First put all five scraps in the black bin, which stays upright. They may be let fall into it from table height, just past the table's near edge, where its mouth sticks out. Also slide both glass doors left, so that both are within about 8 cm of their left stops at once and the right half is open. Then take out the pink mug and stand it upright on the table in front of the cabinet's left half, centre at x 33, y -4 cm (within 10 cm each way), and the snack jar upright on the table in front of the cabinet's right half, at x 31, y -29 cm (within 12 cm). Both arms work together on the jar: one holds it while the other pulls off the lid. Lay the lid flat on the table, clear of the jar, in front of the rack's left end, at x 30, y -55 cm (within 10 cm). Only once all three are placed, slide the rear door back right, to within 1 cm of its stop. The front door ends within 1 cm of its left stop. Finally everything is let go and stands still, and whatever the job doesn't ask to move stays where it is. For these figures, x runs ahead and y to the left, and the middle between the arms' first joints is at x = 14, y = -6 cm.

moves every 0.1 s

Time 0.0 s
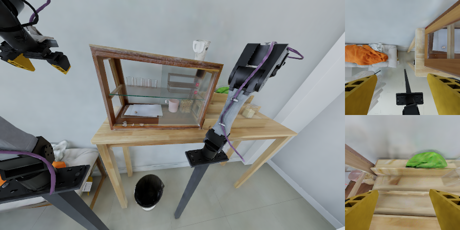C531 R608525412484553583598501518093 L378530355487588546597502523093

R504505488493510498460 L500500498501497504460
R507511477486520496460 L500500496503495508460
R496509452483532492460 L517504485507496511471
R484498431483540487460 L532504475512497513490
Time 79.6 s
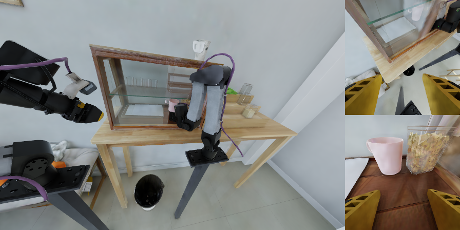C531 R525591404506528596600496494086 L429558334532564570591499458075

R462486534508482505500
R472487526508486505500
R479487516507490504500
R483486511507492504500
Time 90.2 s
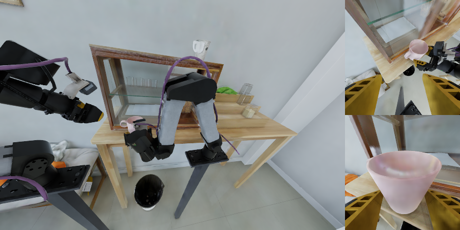C531 R464591350453515587588504547074 L429558334532564570591499458075

R495510503502500499500
R498511502501500498500
R499507501
R498503501
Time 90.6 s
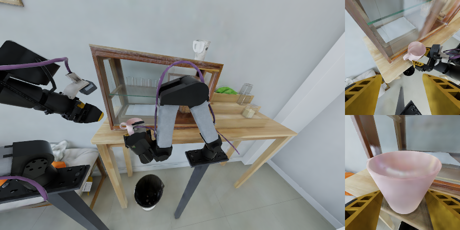C531 R463594351453514587588501547074 L429558334532564570591499458075

R499501501
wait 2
R499502501
R499502501
hold
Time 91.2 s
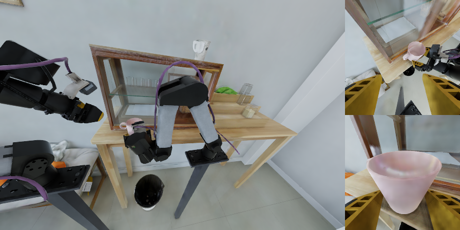C531 R463594351453514587588501547074 L429558334532564570591499458075

hold
hold
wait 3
R500500500500500501519
R501500500500500501519
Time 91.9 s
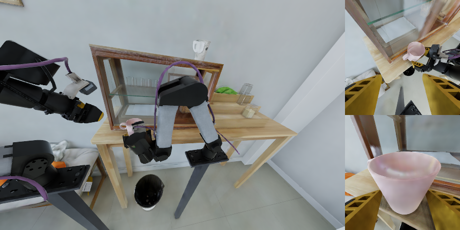C531 R463594351453514587588502547079 L429558334532564570591499458075

R501500500500500500513
hold
R502502500
R502502500
R507502494
R512502489500501499500
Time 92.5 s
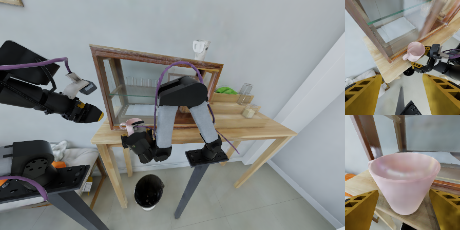C531 R463594351453514587588503547092 L429558334532564570591499458075

R527503484499498493500
R542503480499494487500
R561497494497497487500
R571492510496502490500
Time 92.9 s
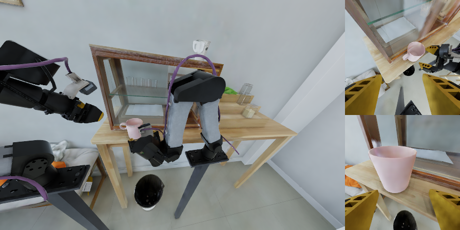C531 R475594347450520584586495552092 L429558334532564570591499458075

R577494528494511494500
R579496538494517496500
R579497546495523499500
R582498549496527500500
